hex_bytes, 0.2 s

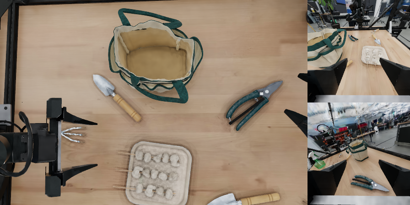R 233 543 78, -89 16 43, 45 26 85, 80. L -175 573 -17, 90 43 3, 2 1 -100, 80. Camera 706, -8 99 12, 100 8 0

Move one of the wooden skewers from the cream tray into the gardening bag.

80080080080080080000073287191576469086A000
